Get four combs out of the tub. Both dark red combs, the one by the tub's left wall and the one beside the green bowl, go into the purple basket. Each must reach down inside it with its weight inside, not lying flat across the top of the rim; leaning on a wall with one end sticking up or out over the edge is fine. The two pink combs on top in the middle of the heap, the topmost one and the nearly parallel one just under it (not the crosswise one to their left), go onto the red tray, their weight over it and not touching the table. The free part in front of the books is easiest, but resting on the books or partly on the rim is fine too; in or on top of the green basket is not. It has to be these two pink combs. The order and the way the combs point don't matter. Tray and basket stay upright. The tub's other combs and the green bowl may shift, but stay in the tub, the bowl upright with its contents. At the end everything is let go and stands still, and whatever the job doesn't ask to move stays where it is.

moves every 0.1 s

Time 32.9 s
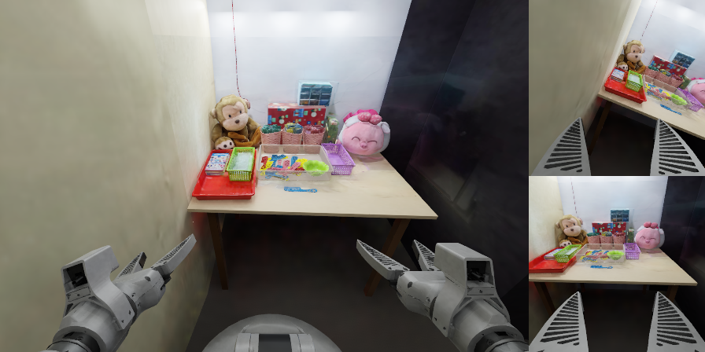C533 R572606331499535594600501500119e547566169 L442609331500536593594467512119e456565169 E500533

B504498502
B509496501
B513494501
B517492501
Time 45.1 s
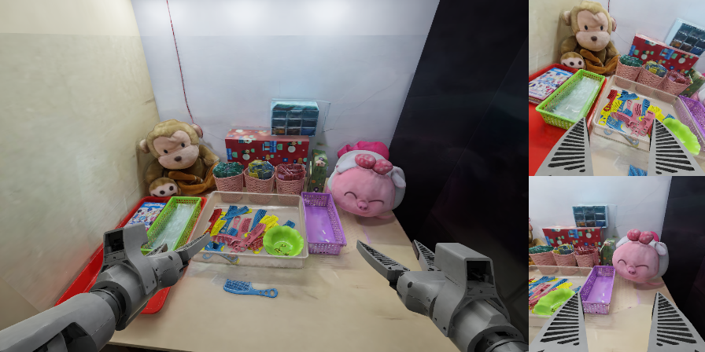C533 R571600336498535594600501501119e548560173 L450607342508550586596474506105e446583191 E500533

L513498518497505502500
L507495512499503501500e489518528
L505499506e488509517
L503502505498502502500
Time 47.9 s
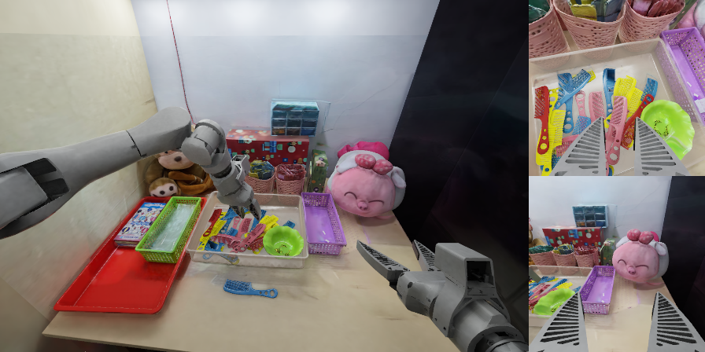C533 R571600336498535594600501501119e548560173 L487626384524593528592487463049e408532311 E500533

L515516521490512504500
L510523514490512505500
L506525504491510505500
L505521498492507503500e548482516
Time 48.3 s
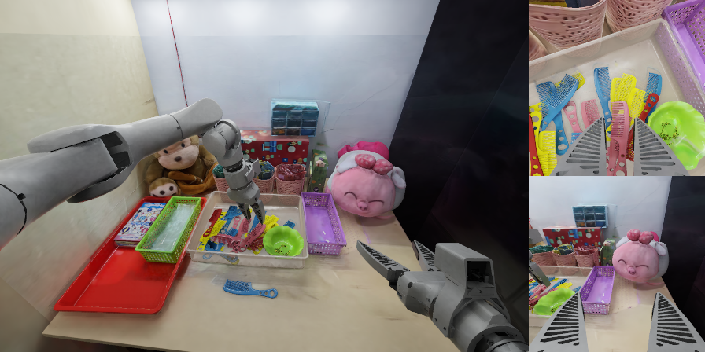C533 R571600336498535594600501501119e548560173 L490636388522597511587486452048e428527322 E500533

L503510498496504502500e527485508
L502494508
L501496505
L498499503
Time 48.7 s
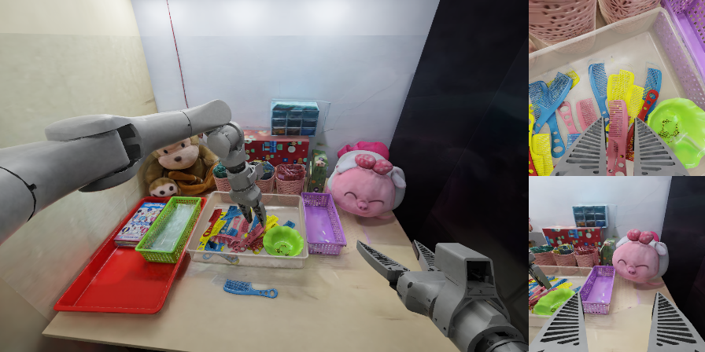C533 R571600336498535594600501501119e548560173 L491637389521597509586486450048e434523324 E500533

L499499502
L499499502
L499499502
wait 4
L503506504
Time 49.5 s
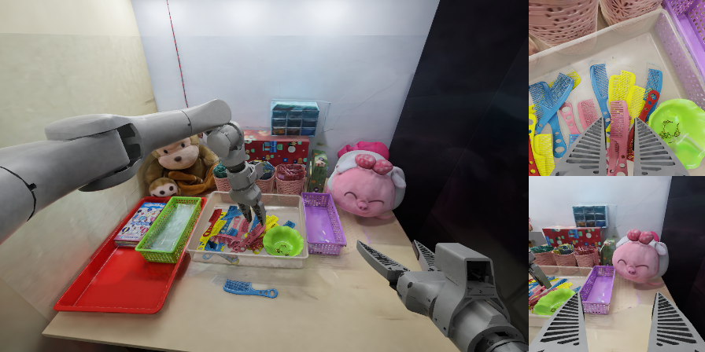C533 R571600336498535594600501501119e548560173 L491637390520597510586487450048e435523324 E500533

L506512507
L508514507
L508513507e527494503
L506510505e522493502
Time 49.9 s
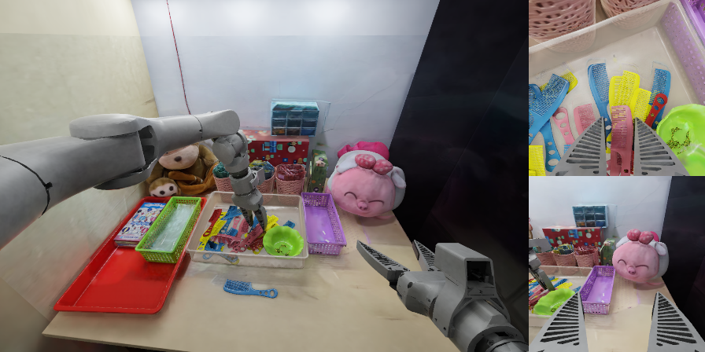C533 R571600336498535594600501501119e548560173 L492643392520598509586488450048e442523325 E500533

L508502507
L506503502
L503506499
L501506499
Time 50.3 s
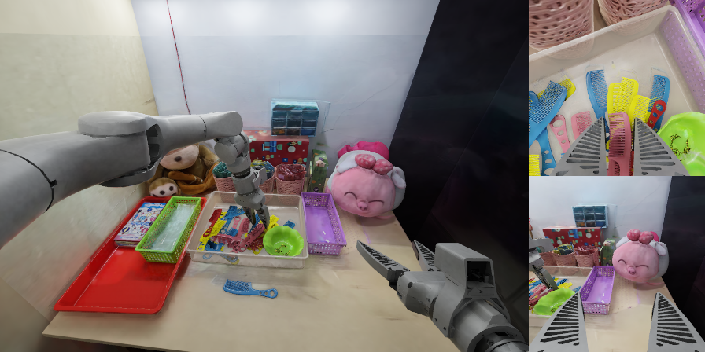C533 R571600336498535594600501501119e548560173 L494644393521597510586487450048e445522326 E500533

L501505498
L500503498499500500495e506497500
L500503498499500500495e505496500
L504498501500500499490
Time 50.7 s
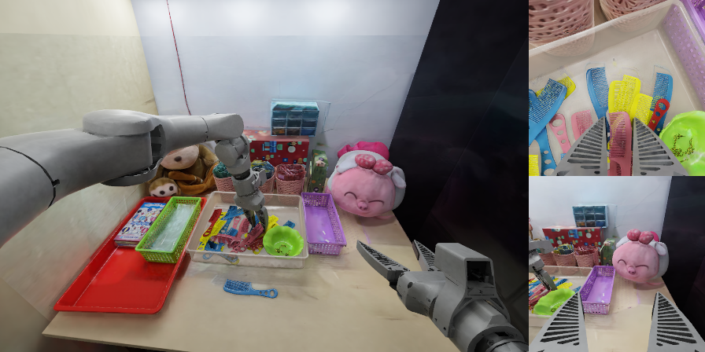C533 R571600336498535594600501501119e548560173 L493645393520597510586487450041e447522326 E500533

L503499500500500499490
L500501498500500500490
L499501499500500500490
L500501499500500500495
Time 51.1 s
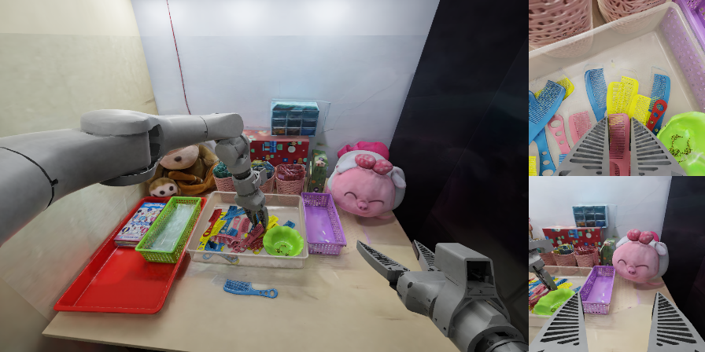C533 R571600336498535594600501501119e548560173 L494645393521597510586487450035e446522326 E500533

L500501500500500500495
L500498500500500500495
L500495500500500500505
L499483499500502500500
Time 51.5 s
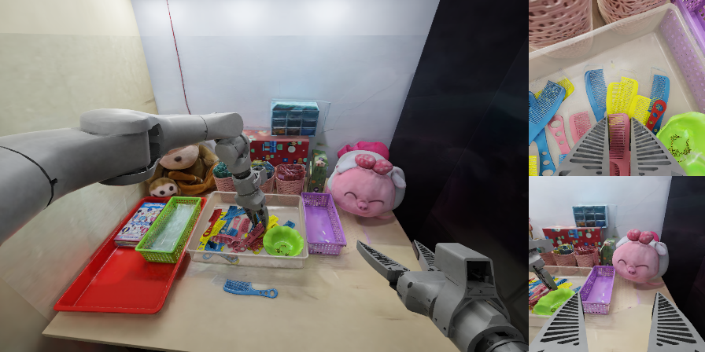C533 R571600336498535594600501501119e548560173 L494644393521597510585487450035e446520326 E500533

L498472498500504500500
L496459496500509500500e495467498
L493451494500514501500e496459496
L495451500501513500500
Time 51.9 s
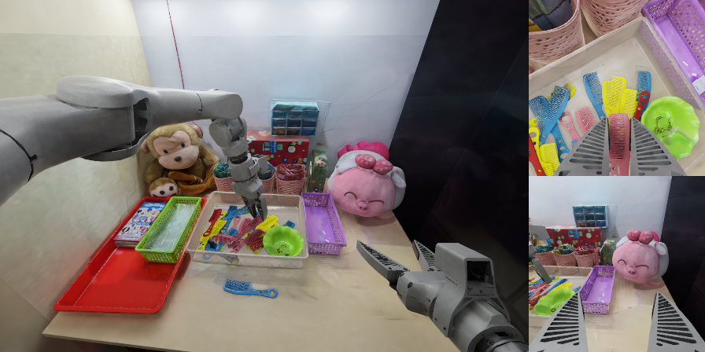C533 R571600336498535594600501501119e548560173 L493629391522597506577486438035e444510325 E500533

L494463499501510500500
L495481499501505501500
L496492501e501491498
L496499500
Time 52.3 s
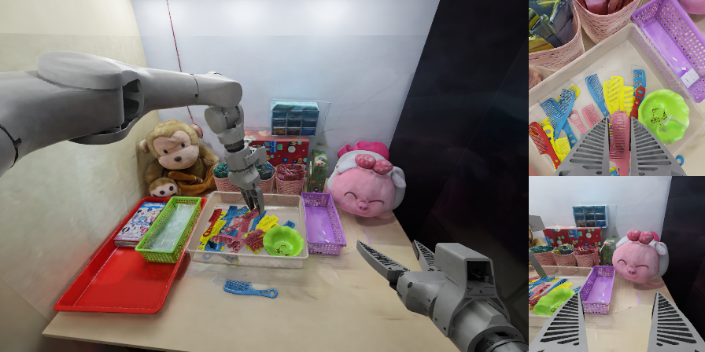C533 R571600336498535594600501501119e548560173 L491623390522598505574487434035e443505324 E500533

L502497501
L502498500
hold
hold
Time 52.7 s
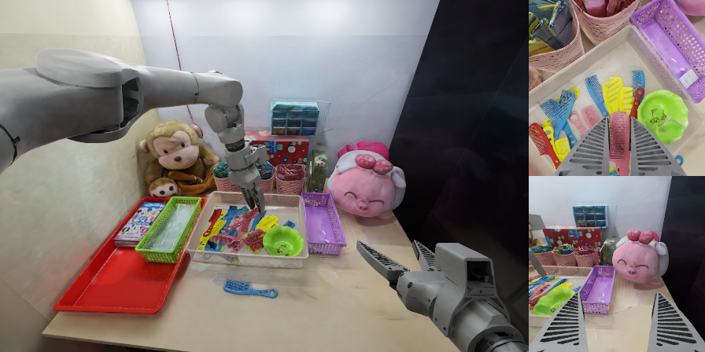C533 R571600336498535594600501501119e548560173 L491622390522597505573487433035e443504324 E500533

hold
hold
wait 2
L487500488500503500500
L474498477499507501500
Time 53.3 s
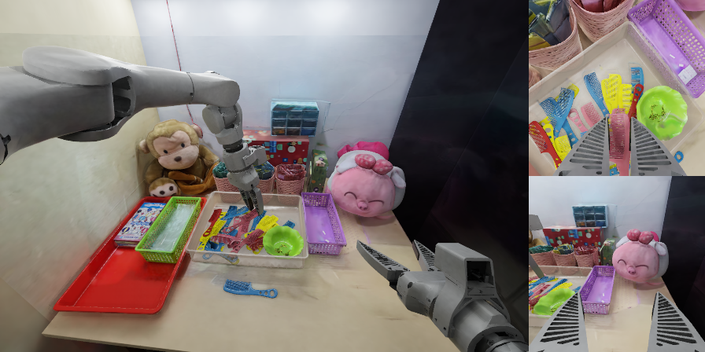C533 R571600336498535594600501501119e548560173 L489622387522598504571487431035e438503323 E500533

L461496468499509501500
L455495465500510502500
L452495462500511502500e452478477
L454494463500511501500e457478474
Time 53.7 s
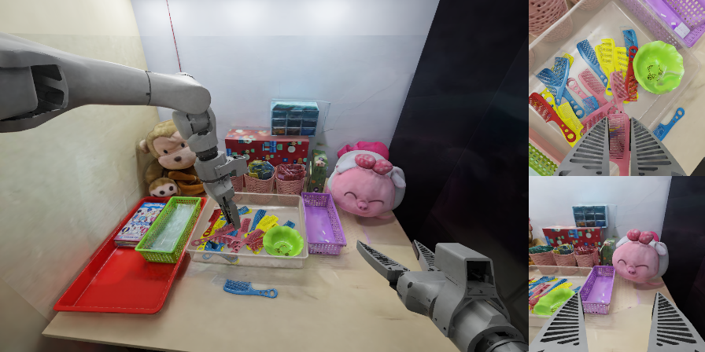C533 R571600336498535594600501501119e548560173 L471622371519598499560487421035e420497316 E500533

L457489466501511500500
L456491465501511501500
L456493463501511501500
L457492463501511501500
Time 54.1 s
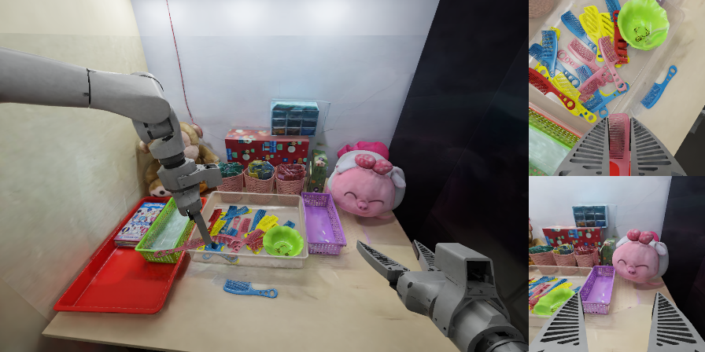C533 R571600336498535594600501501119e548560173 L453621355517599496547488412035e404492303 E500533

L457492464501510501500
L457491466501510500500
L456492469501511500500
L455491472501511501500
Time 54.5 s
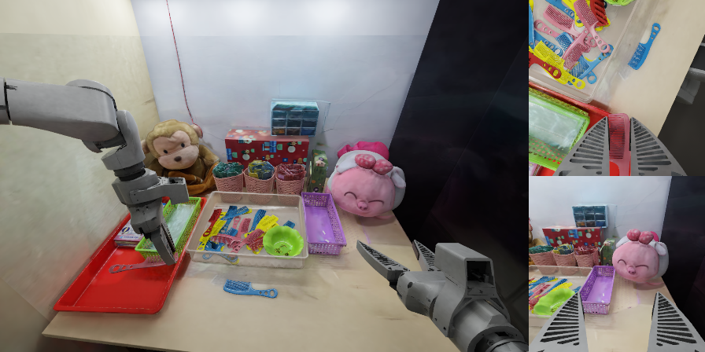C533 R571600336498535594600501501119e548560173 L433620339513599492533488406035e390492287 E500533

L454497478501513501500
L454502484502514500500
L470520493502513500500
L485535502502512500500e501508508
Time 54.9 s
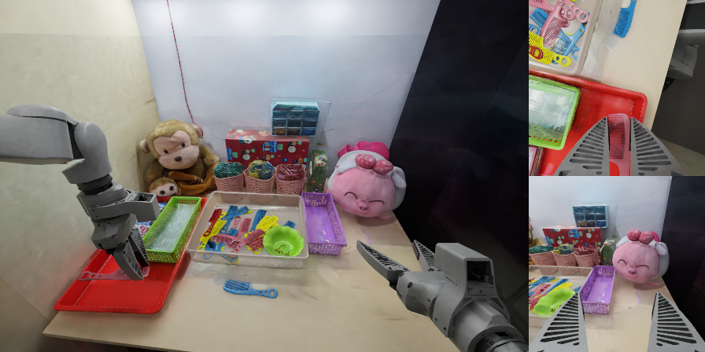C533 R571600336498535594600501501119e548560173 L419626333511599491515489402035e383497276 E500533

L491546499500511502500e508507524
L494544498499509503500
L496535497499506502500
L497527495498503501500
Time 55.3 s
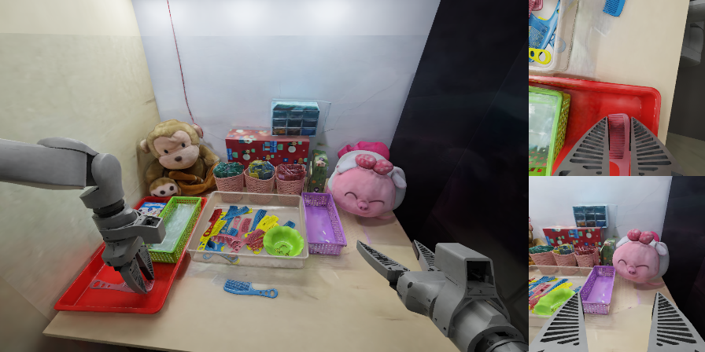C533 R571600336498535594600501501119e548560173 L418640333508599490505489401035e386499284 E500533

L498521498
L498519497
L498512497499500501514
L498505499500500501513
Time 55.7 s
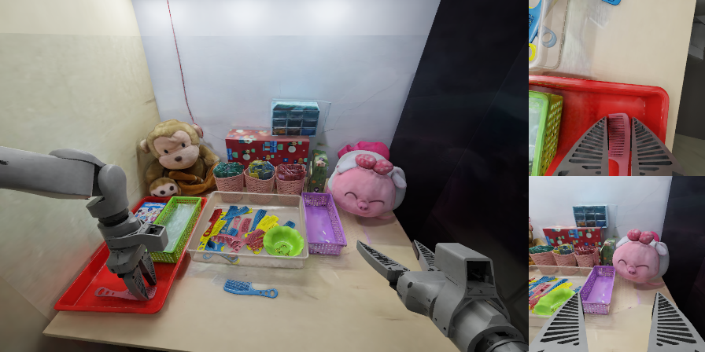C533 R571600336498535594600501501119e548560173 L417646333508599489504489401042e387501288 E500533

L498501500500500500509
L498500500
L498500501
L498500501
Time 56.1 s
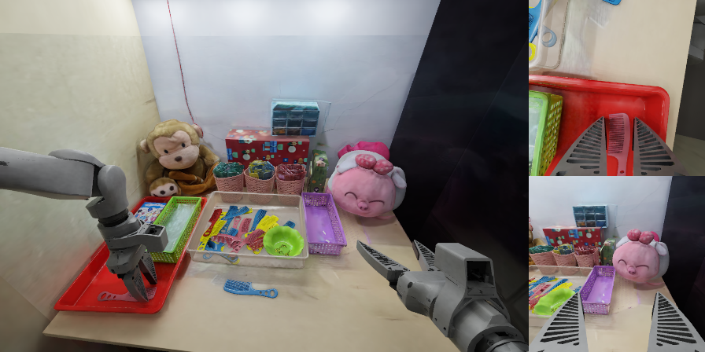C533 R571600336498535594600501501119e548560173 L417646333508599489505489401046e387501287 E500533

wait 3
L498484502500497501500
L497467504500493501500
L498451508501489501500
L499443510501487501500
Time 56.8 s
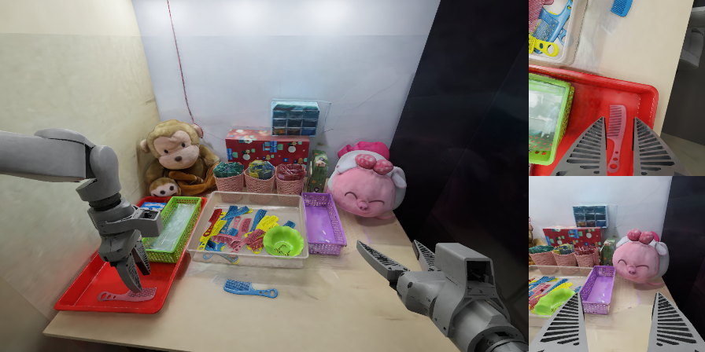C533 R571600336498535594600501501119e548560173 L416633334507599489515488402046e387497284 E500533

L515450519501486501500
L530460526501485502500
L539483523499486503496
L542499521497488503500
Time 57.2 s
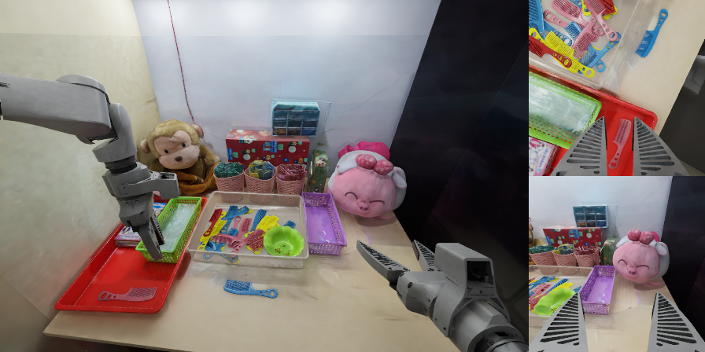C533 R571600336498535594600501501119e548560173 L430617346508599493534491407044e393490290 E500533

L543508519497489503495
L545509521497489503500
L545509520497488503495
L547508522497488503500
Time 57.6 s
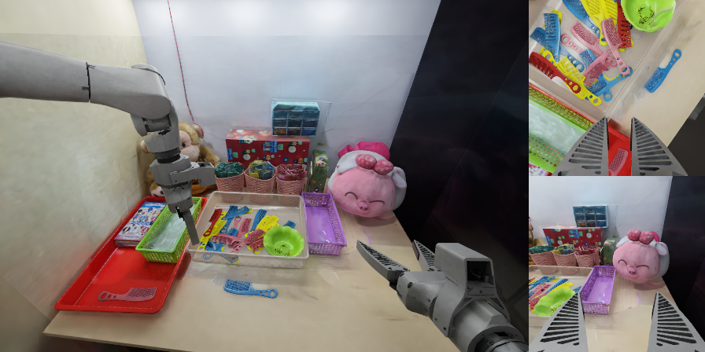C533 R571600336498535594600501501119e548560173 L449618357508599493550490414038e408491306 E500533

L546507522497488503495
L547506523498489502500e554507531
L547511522498488502494e558509528
L548512528500487503500
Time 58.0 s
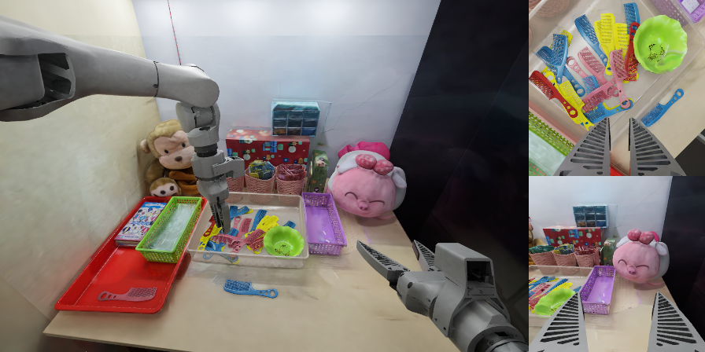C533 R571600336498535594600501501119e548560173 L469620368507600493565490424031e428496318 E500533

L536528518499487503500
L524542509498488502500
L511539501498491502500
L506529499499494501500e518511504
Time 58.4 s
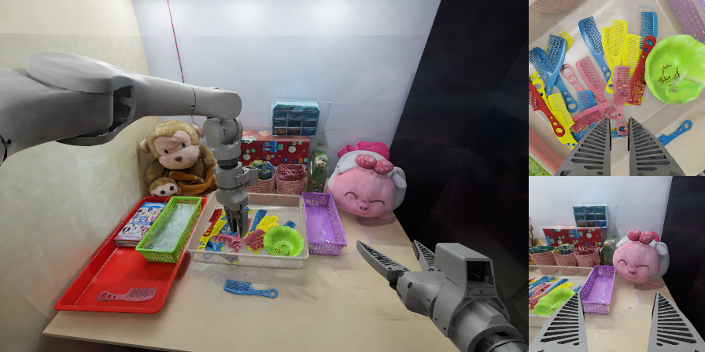C533 R571600336498535594600501501119e548560173 L476633371505600492576491435030e441505324 E500533

L502515498e510501501
L503501504
L503498502
L502499501
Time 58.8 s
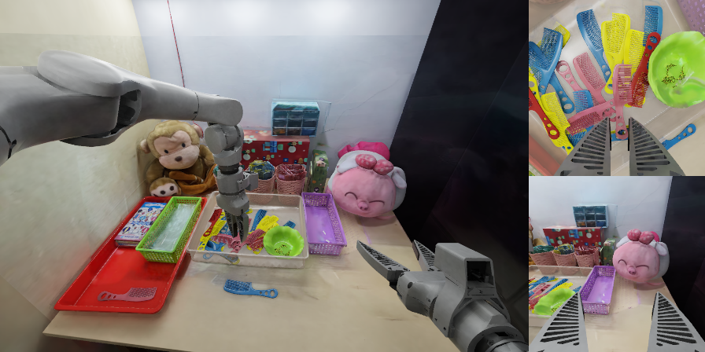C533 R571600336498535594600501501119e548560173 L477636371505600492577491436030e443506324 E500533

hold
hold
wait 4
L500507499501499500500
L500514499501498500500
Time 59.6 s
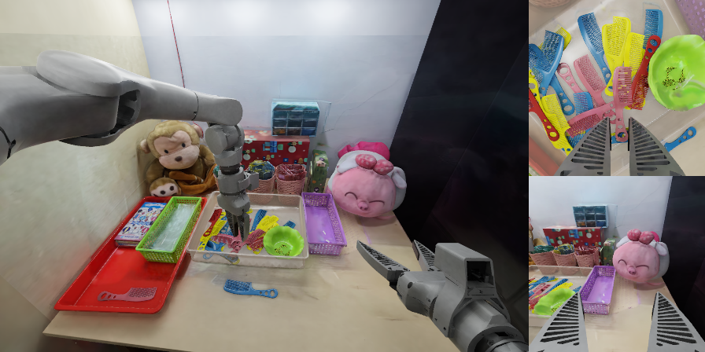C533 R571600336498535594600501501119e548560173 L477637372505600494577492437030e444506324 E500533

L500518496500497500500
L500518496e509503501
L499514497e511500501
L505506502
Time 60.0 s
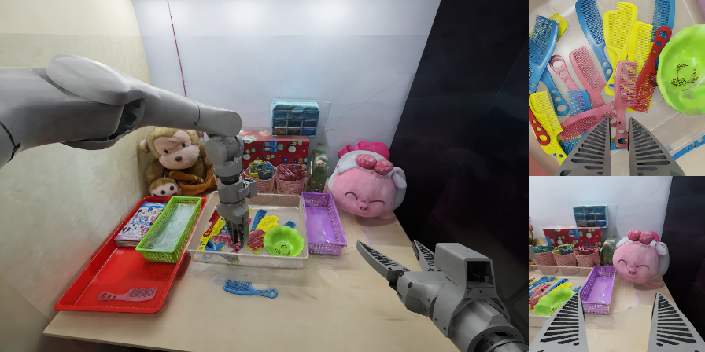C533 R571600336498535594600501501119e548560173 L477643371505600494579492439030e445508325 E500533

L504505500
L501506498
L500505498
L500504499e510497500
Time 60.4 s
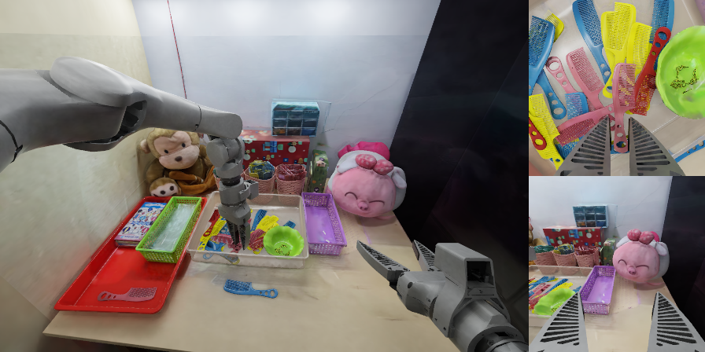C533 R571600336498535594600501501119e548560173 L477645370505600494579492439030e446508325 E500533

L499503499500500501495e509496500
L502498502501500500495
L502500500500500500490
L501500499500500500490
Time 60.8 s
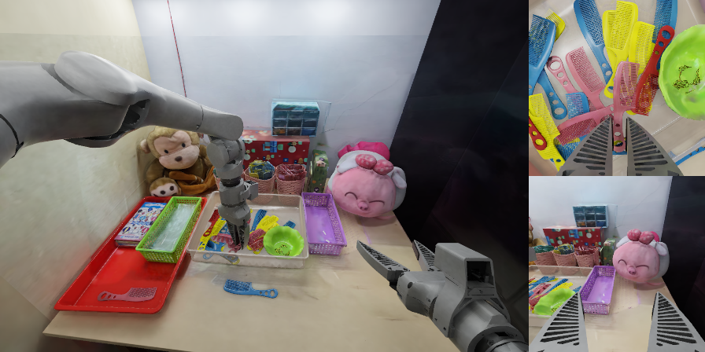C533 R571600336498535594600501501119e548560173 L477645371505600494579493439021e448507324 E500533

L501500498499500500490
L500500498499500500490
L499500499500500500495
L498501499500500501495
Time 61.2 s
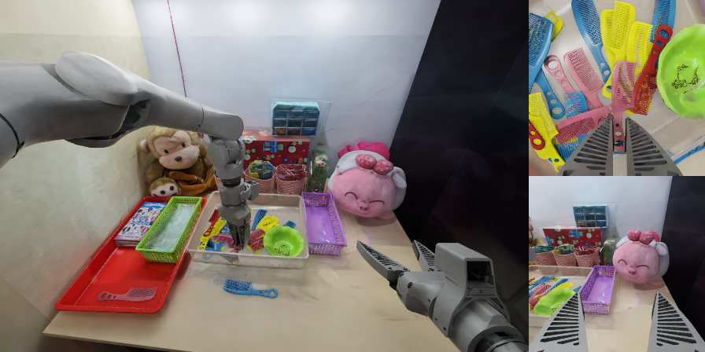C533 R571600336498535594600501501119e548560173 L478645370505600494579492439020e448507324 E500533

L499498500500500500495
L501495500500500500505
L500483499500502500500
L499472499500504500500
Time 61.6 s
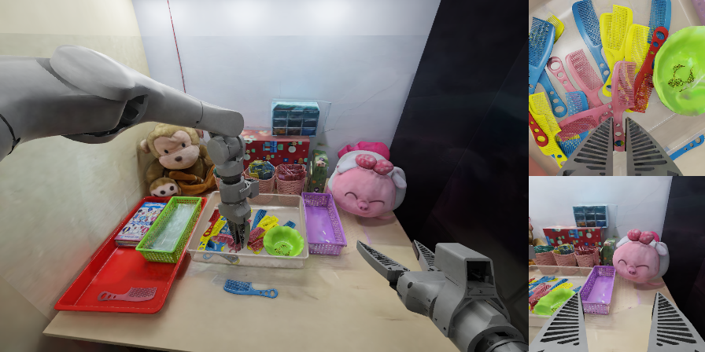C533 R571600336498535594600501501119e548560173 L478641370505600494578492438020e448504324 E500533

L497460501500509500500e502469493
L495453502500514500500e504463490
L496456504501513500500
L497465503501510501500
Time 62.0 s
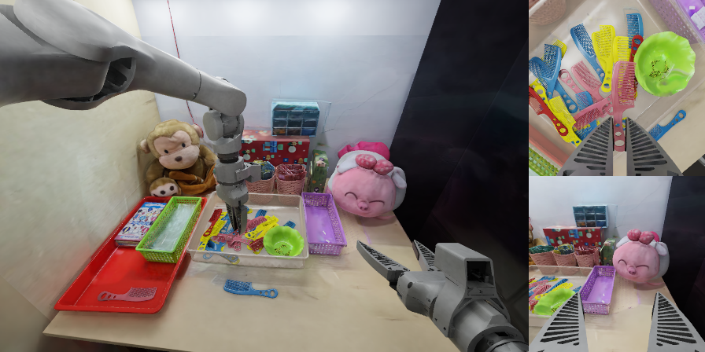C533 R571600336498535594600501501119e548560173 L477625370505600493567492426020e448494321 E500533

L496482502500505501500
L498493501
L497499500
L497499500
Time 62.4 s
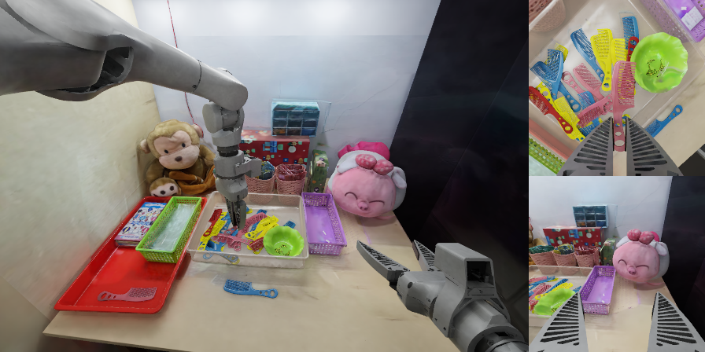C533 R571600336498535594600501501119e548560173 L477622371504600492565492424020e448491320 E500533

L497500500
L497500500
L498500500
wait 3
L487499491501502500500
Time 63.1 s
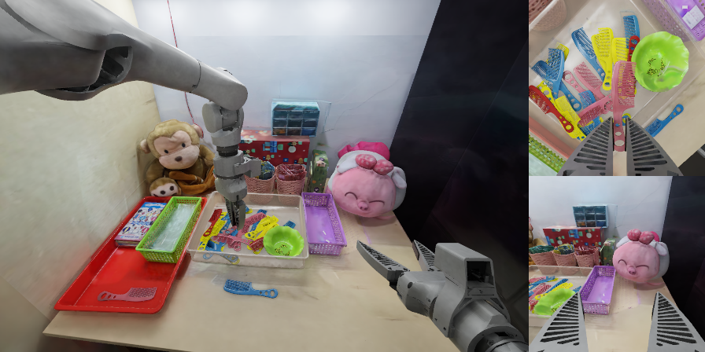C533 R571600336498535594600501501119e548560173 L475622370503600493564493424020e446490319 E500533

L475498482501504500500
L467495473500505498500
L461493471501506498500
L458492470502507498500e452477475
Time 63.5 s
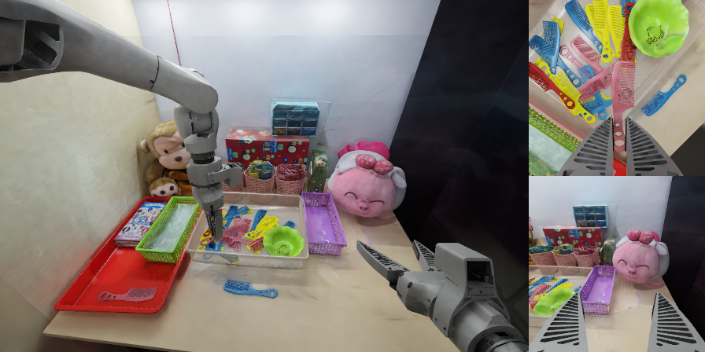C533 R571600336498535594600501501119e548560173 L459621358502600492558493419020e430484314 E500533

L460492470501507498500e455480472
L462491472501507497500
L460492472501507497500
L459492476502507497500
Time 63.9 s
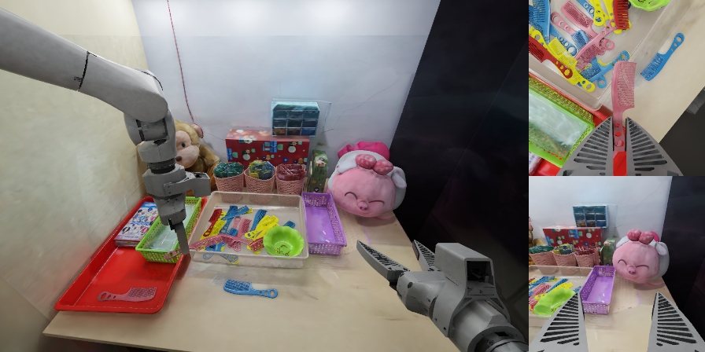C533 R571600336498535594600501501119e548560173 L440620346502600493549493413020e412478302 E500533

L458492481502507497500
L456493488502507497500
L455494494502507497500
L454494501502507497500e466512467
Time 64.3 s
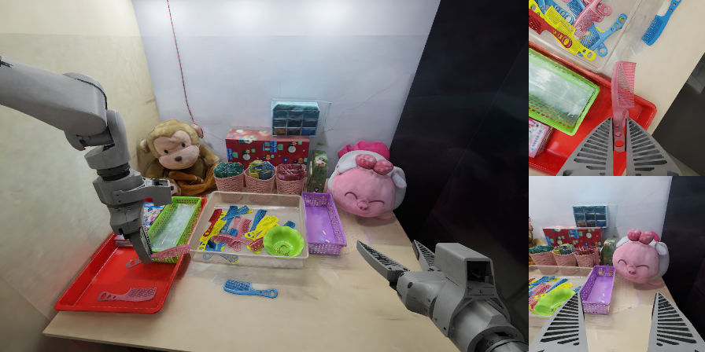C533 R571600336498535594600501501119e548560173 L419619340502600493540493408020e399478289 E500533

L453495505502507498500e467518468
L456508504501506497500
L459518504502507497500
L474531504502508498500e483530494
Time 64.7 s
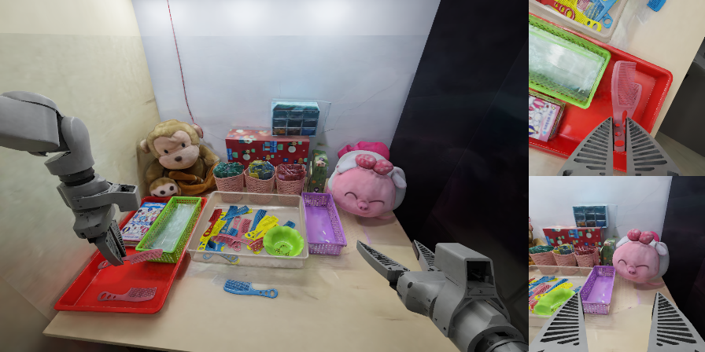C533 R571600336498535594600501501119e548560173 L400623342503600495530495405020e390486281 E500533

L490541504501508498500e486535503
L499546495499506498500
L500544492498504499500
L501531496499503499500
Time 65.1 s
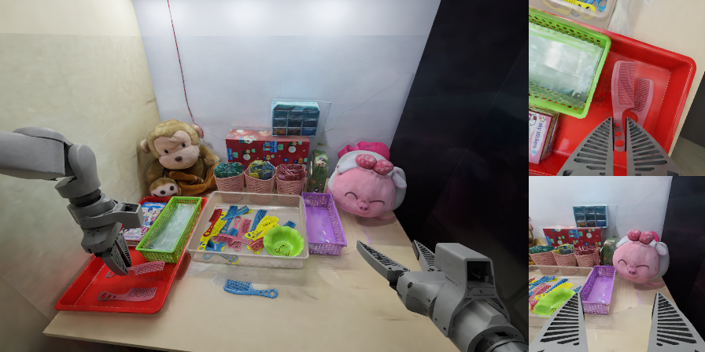C533 R571600336498535594600501501119e548560173 L399639342504600496523495403020e387496284 E500533

L500523495e497518504
L501518498e496516501
L499519493
L498513495499500500514
